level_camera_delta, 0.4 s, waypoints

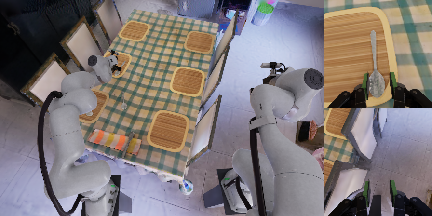R 456 745 530, -2 88 48, 100 0 5, 39. L -359 1078 1010, 20 80 57, 92 4 -38, 40. Camera 1134, -1 86 51, 100 1 0

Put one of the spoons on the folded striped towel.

R500500499500500501501 L497505519503498494499
